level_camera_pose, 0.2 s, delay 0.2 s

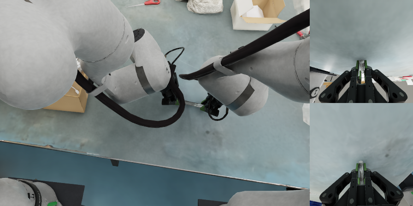R 253 826 377, -25 97 5, -23 0 -97, 15. L 150 832 402, 48 87 -13, 23 2 97, 16. Camera 850, 7 91 42, 100 -8 0
R563707344475597505477500403015 L537708351548587487523502597016

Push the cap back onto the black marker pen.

R564708345476597506476499403000 L538709351549587488523500597000
